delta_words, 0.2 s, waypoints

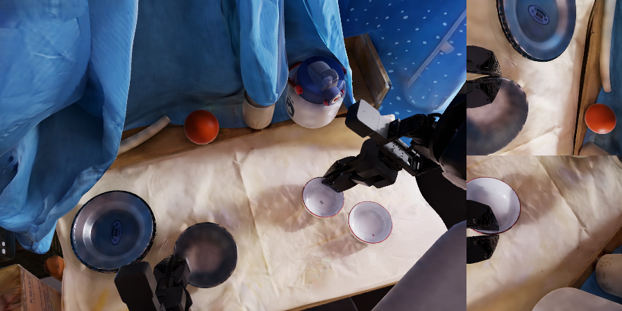R 196 852 309, -52 85 4, 33 16 93, 5. L -112 837 145, 0 68 73, 97 -18 16, 3. Camera 880, 0 92 39, 100 0 0

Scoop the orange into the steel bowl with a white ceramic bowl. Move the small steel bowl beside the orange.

R up 20 away 1 tipaway 1 close 5 L up 18 tipnear 1 close 3
